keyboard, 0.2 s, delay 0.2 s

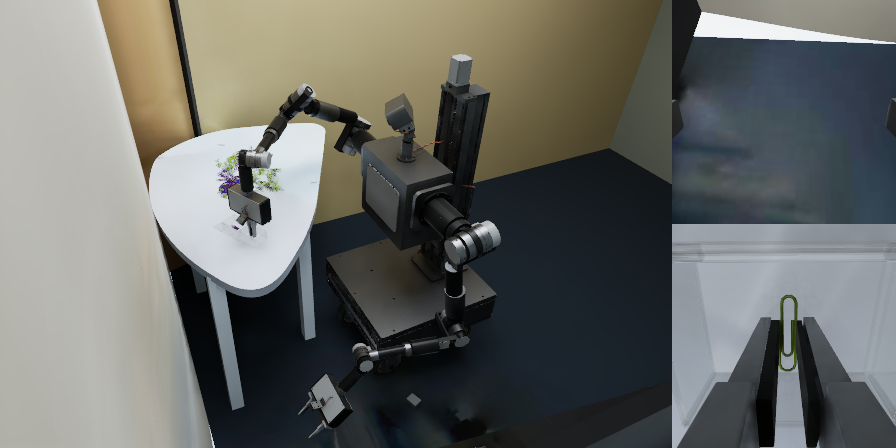R -282 1087 1359, 0 100 -1, -79 0 61, 6. L -97 1584 956, -66 68 -30, -43 -2 90, 82. Base. Head -31 33. Camera 1114, 0 61 79, 100 0 0

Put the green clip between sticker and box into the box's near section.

R> x2
